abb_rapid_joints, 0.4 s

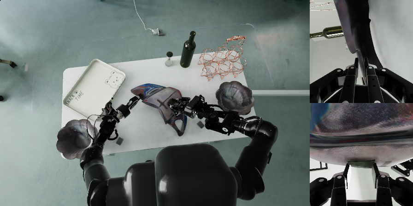R joints 51 -31 -1 87 -100 -6 -4, 414 -63 106, 55 68 -49, -70 69 17, 38. L joints -28 10 -45 -39 70 -26 -35, 477 119 75, 67 -72 -19, -3 23 -97, 14. Camera 74 49 1166, 31 -1 -95, -8 -100 -1
T_ROB_R: MoveAbsJ [51.5,-31.2,-0.7,86.6,-100.4,-6.4,-4.0], vmax, fine, tool0;
T_ROB_R: g_MoveTo 37.7;
T_ROB_L: MoveAbsJ [-28.2,10.5,-45.0,-38.9,70.1,-26.2,-34.8], vmax, fine, tool0;
T_ROB_L: g_MoveTo 14.5;

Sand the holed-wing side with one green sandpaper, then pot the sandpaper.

T_ROB_R: MoveAbsJ [50.1,-31.5,0.3,84.6,-98.2,-7.4,-4.0], vmax, fine, tool0;
T_ROB_R: g_MoveTo 0.0;
T_ROB_L: MoveAbsJ [-28.0,10.6,-44.4,-38.6,70.6,-26.1,-34.2], vmax, fine, tool0;
T_ROB_L: g_MoveTo 0.0;
